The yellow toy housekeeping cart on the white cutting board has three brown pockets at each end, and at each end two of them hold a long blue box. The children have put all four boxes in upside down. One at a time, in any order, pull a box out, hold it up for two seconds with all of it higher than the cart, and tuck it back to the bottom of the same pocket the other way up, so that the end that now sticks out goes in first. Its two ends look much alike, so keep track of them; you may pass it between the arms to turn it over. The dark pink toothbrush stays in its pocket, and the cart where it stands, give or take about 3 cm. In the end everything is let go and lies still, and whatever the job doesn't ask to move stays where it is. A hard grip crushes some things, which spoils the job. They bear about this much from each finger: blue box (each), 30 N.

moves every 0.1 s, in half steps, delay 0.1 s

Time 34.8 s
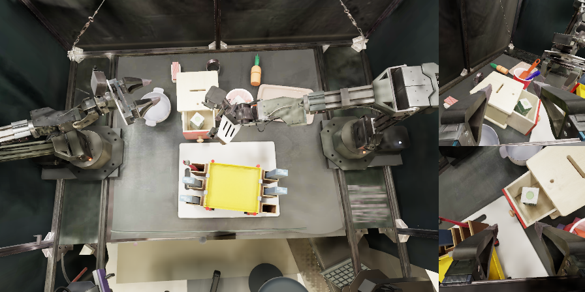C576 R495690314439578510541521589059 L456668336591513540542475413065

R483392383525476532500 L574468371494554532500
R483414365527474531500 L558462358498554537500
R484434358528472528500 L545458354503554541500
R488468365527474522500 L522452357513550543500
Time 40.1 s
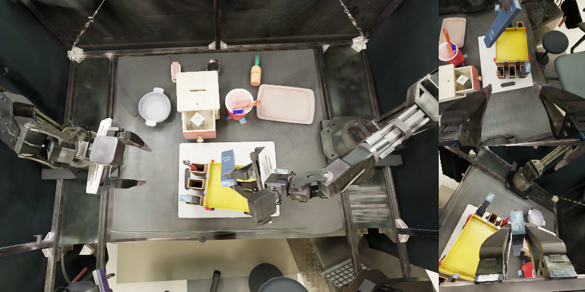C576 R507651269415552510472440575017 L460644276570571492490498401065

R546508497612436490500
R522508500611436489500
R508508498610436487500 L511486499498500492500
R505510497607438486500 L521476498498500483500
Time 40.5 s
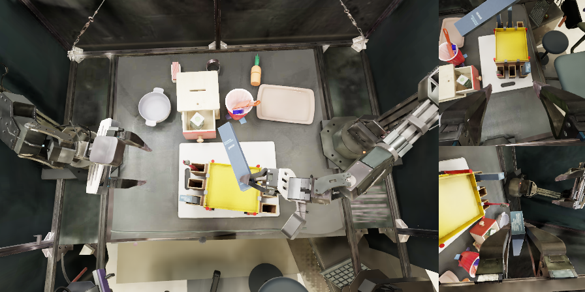C576 R514651268414550510450414500017 L461644276570571492490498401065

R506510495607436486500 L541452493496500471500
R506510495607436486500 L555436490495500460500
R506506495606436489500 L559430488495500455500
R505508497606438489500 L558428486497500454500
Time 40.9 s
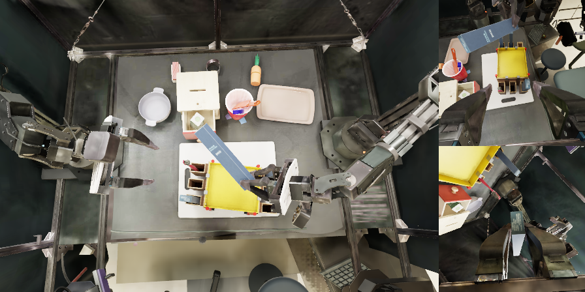C576 R514651268414550510460445427017 L468635275582557491491497400065

R505508497589448491500 L544450489499502467500
R505510497572458491500 L529468490501502479500
R505510497542476494500 L514486497500500491500
R505510497521488496500 L506496499
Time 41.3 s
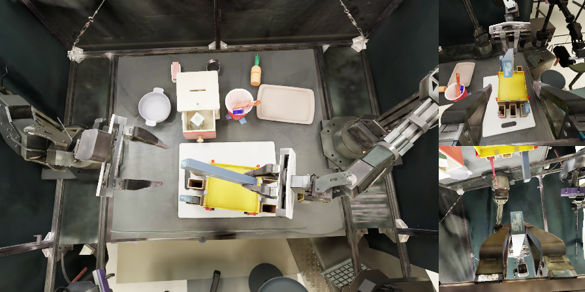C576 R514651267414549509485493401017 L474627273591540490490498401065

R505508497508496498500
R504510498505498497500
R504510498
R505510497
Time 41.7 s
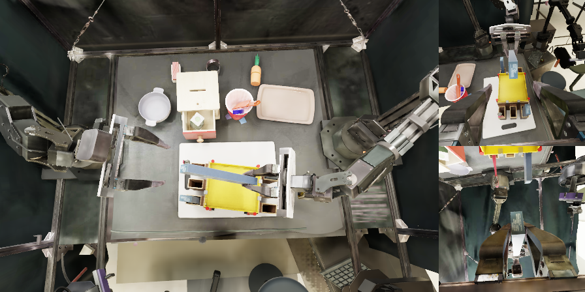C576 R515651268414549509488498401017 L475626273591540490490498401065

R504508496
R503508496
R502504499
R500504500
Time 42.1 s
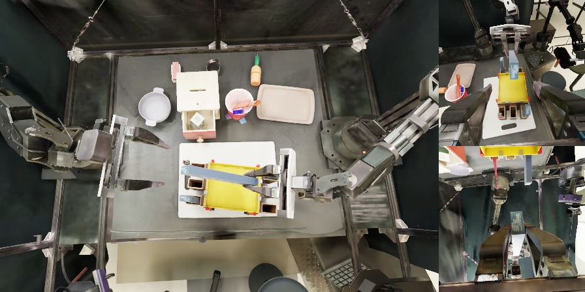C576 R515652267414550510488499401017 L475626273591539490490498401065

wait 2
L508506498500500500494
L515512495502502499494
L538524492503500501489
L559536493504500503489
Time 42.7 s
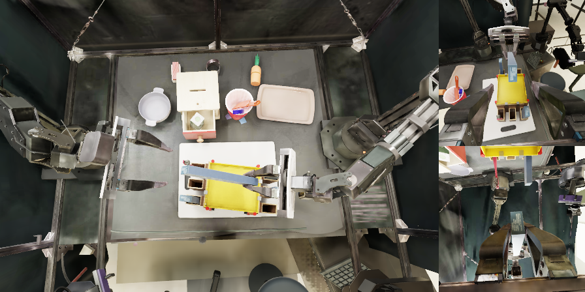C576 R515652267414550510488499401017 L477627272592539489489498401058

L566540493502500504489
L565532496500500500489
L539516498500500500489
L521504501500500500489
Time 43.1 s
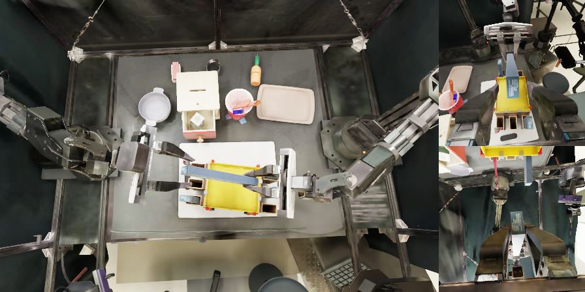C576 R515652267414550510488499401016 L488634271591540490490499401042

L505498502500500500489
L501496502499500498489
L499498503501500497489
L499496503501500497489
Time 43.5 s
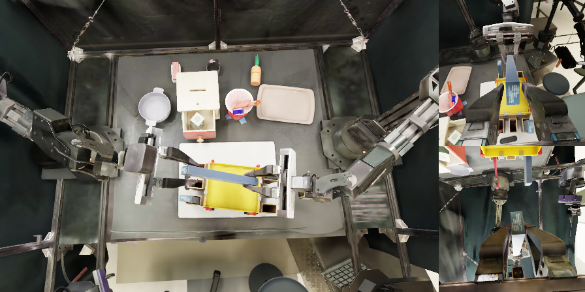C576 R515652267414550510488499401016 L490634270591540490489499401025

L497500504500500500489
L497500504500500500490
L496500502500500500492
L497500504500500500494
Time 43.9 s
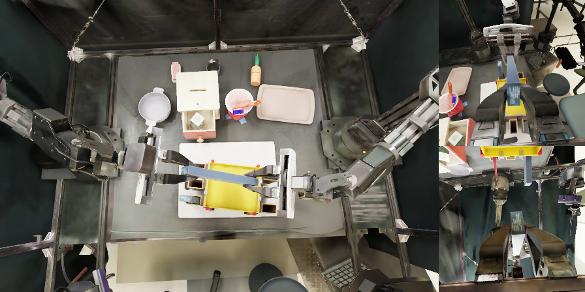C576 R515652267414550509489499401016 L490634270591540490489499401012

L497500504500500500494
L499500503500500500495
L498500501500500500504
hold
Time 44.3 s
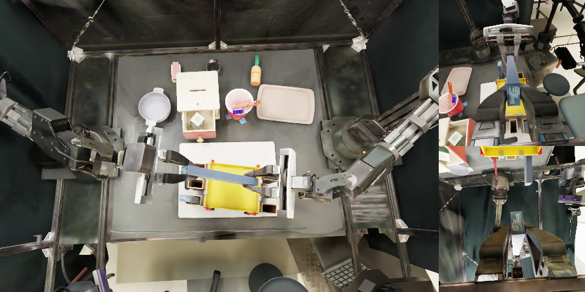C576 R515652267414550510489499401016 L490634271591540490489499401011

hold
hold
R500500500500500500540 L499500503500500500490
R501500497500500500540
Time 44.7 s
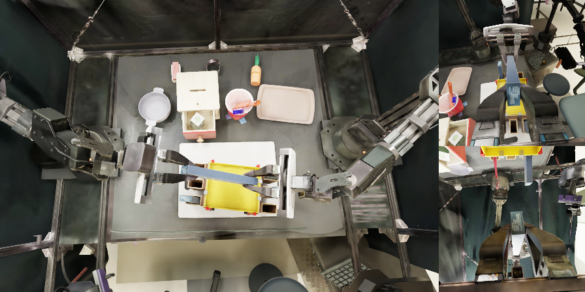C576 R515652268414550510488499401022 L490634271591539490489498401011

R499500498500500500537
R499502498500498500518 L503504496
R500502500500500500506 L503504496
L503504496
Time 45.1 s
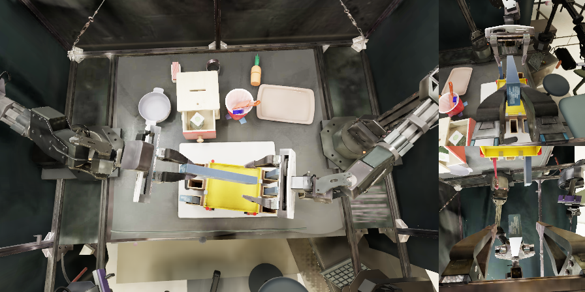C576 R515652267414550509489499401064 L489633271591539490489498401011

L503504496
L502502499
R507494501 L500500500501500502490
R515490499 L498502501
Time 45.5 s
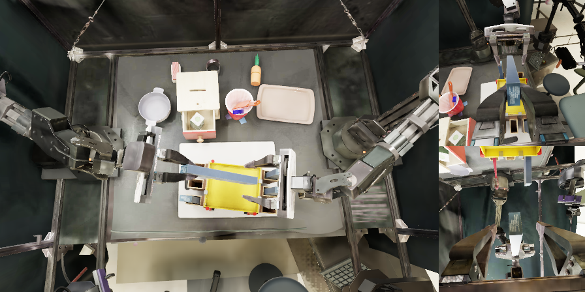C576 R515652267414550509489499401064 L490634271591540490489499401011

R534480496 L492510502502500517490
R548468493494500501500 L486518503501500529490
R548470485470514502500 L478528505502498544490
R539480476450528503500 L471534508502496553490
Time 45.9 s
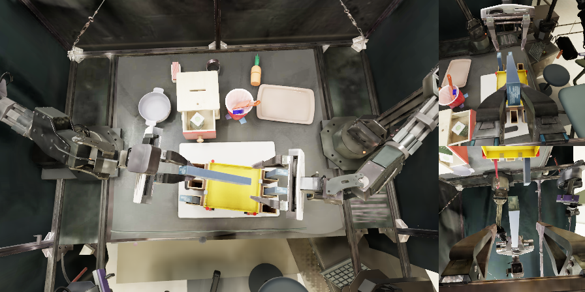C576 R521650266414551510487496401064 L488638271585551490489500401011

R520500447422548501500 L468538507502498557490
R505512421402560498500 L466538508500498558490
R497516432394566500500 L465538506501498560490
R497506454394568504500 L464538505501498560490
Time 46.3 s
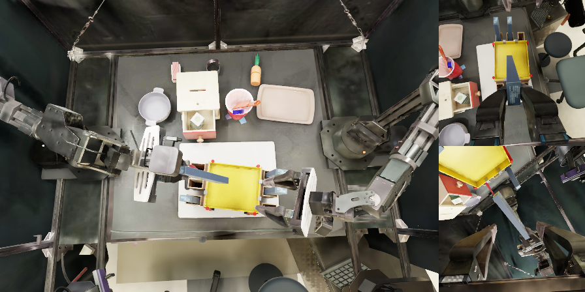C576 R524652258418556510458451424064 L482646273562578493490499400011

R498496479395572510500 L466540504501500555490
R496492488395572513500 L470542506501498551490
R498488492395572513500 L479540504500498536490
R497486495395572513500 L487536502500500522490
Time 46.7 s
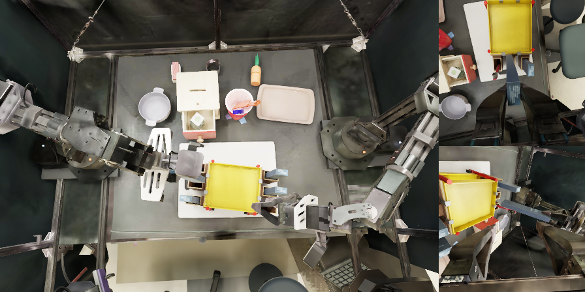C576 R524654254419558510441419495064 L477655274532595495492498400011

R497486495393572514500 L496528497498500510490
R496486497393574514500 L499526498
R496486497393574514500 L498518501
R497486499393574514500 L498510501
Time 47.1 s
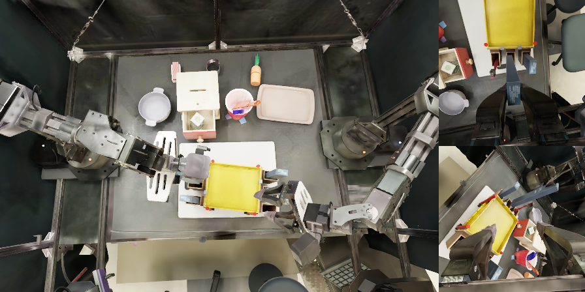C576 R524654254420559510463438570064 L477660274525597495492497400011

R496486500402568514500 L496504500
R495482503410562512500
R495482503437542509500
R496484504462524506500 L496498500
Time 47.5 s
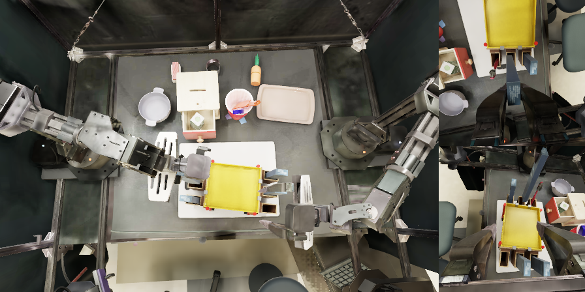C576 R525655254420559510506492600064 L477661274525597495492497400011

R496482504482512505500 L497496499
R496482504489506505500 L497496499
R496480504494504505500
R496482504496502504500
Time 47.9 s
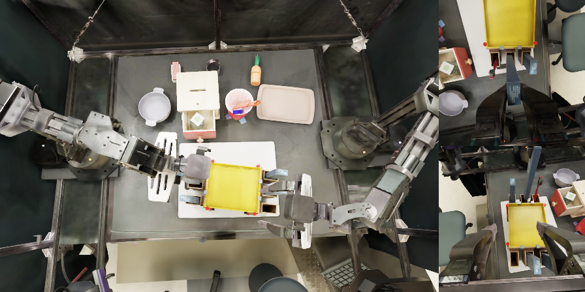C576 R525655253420559509511498599064 L477661273525597495492497400011

R497480504
R497482504
R497484504
R497486504
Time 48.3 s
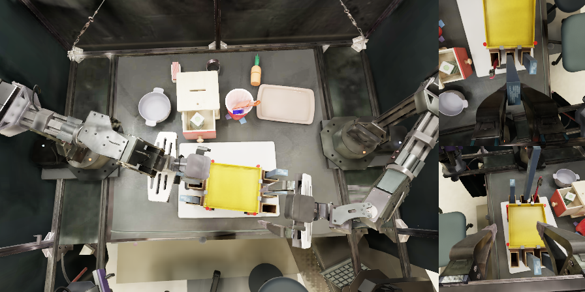C576 R525654254420559509511499599064 L477661273525597495492496400011

R498490501
R498496501
hold
hold
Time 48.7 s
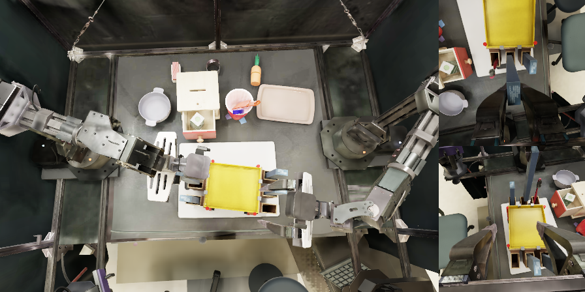C576 R524653254419558509511500599064 L477661273525597495492496400011

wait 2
L502500495500504500490
L504500491501506502490
L505508493501506502490
L507516492
L508538494
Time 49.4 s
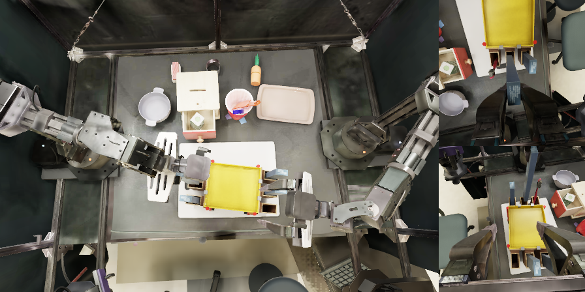C576 R524653254419558509511500599064 L477661273525597494491497401011

L510560493
L509576495
L510582497
L509582495
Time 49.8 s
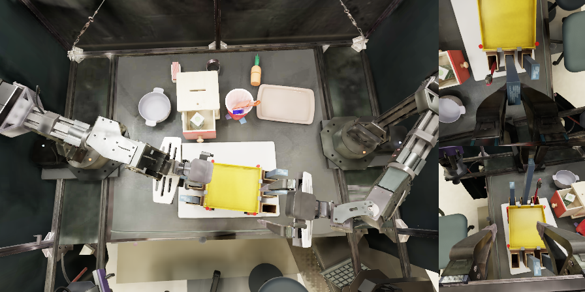C576 R524653254419558509511500599064 L478670272525597494490496401011

L510584497
L511580499
L509574500
L507554501
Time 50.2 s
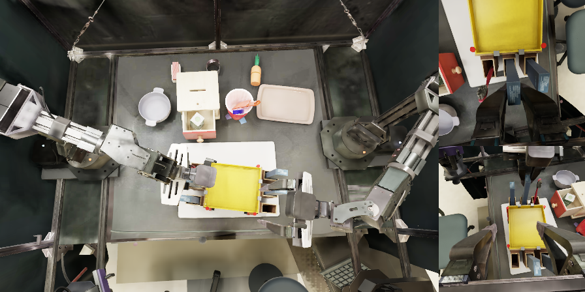C576 R524653254419558509511500599064 L480683272525597494489496401011

L504536500
L501520502
L501514502
L501510502
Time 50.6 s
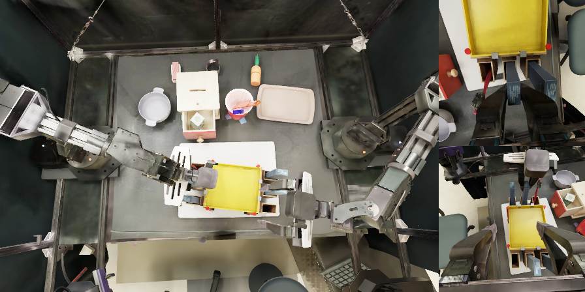C576 R524653254419558509511500599064 L480688272525597494489496401011

L501510502
L501510502
L501510502
L501506502
L501504502
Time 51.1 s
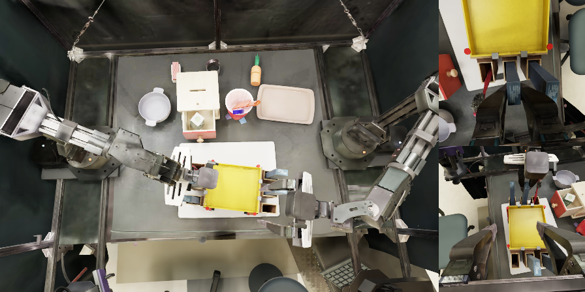C576 R524653254419558509511500599064 L480689272524597494489497401011

hold
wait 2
R500500500500500500494 L500500500500500500528
R500500500500500500494 L500498500500500500528
R496504500 L496474500500500500521
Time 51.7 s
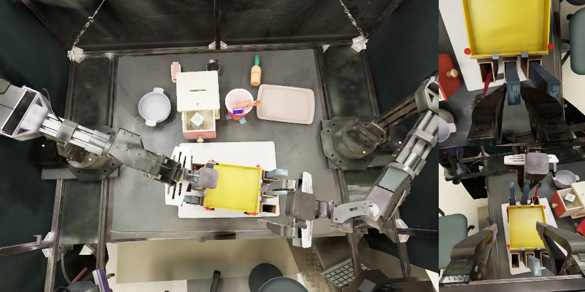C576 R524653254419558509511500599061 L480689272524597494489497401026

R489508501 L496450500
R455532505 L492420497499500494500
R427556510 L486402494499500489500
R397580514 L464386482495500473500
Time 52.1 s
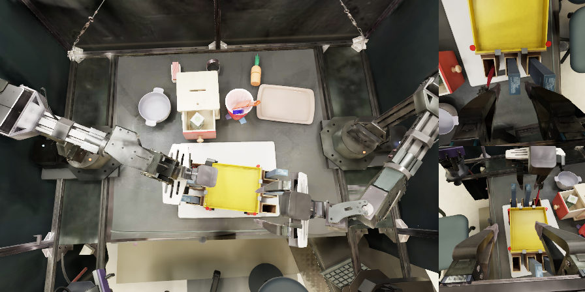C576 R520654254419558508511501599059 L479682273524597495490498401038

R385594516 L446380469494502458500
R379598514 L427374458493504447500
R379592514 L418378458493504443500
R400576510 L423386463494504445500
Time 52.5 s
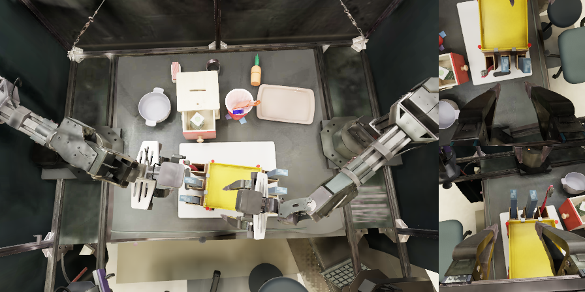C576 R497672257419558509511500599059 L468659267551586493491497400038

R421562508 L430398468497504450500
R455536505 L453436479499504467500
R479518499 L474468489502502481500
R493504499 L495490498503500492500
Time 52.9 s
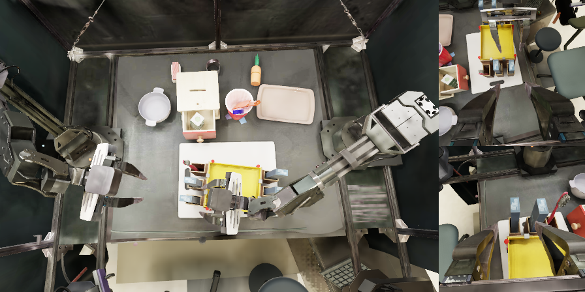C576 R488679258419558509511500599059 L458645263568572489488497401038

hold
hold
R498504501 L499504498
L498504496
L498502496
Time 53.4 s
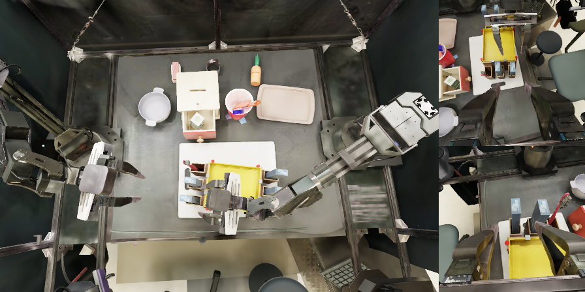C576 R487679258419558509511500599059 L458644263570571490488498401038

hold
hold
hold
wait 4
R494504501500498500494 L502500499498500501528
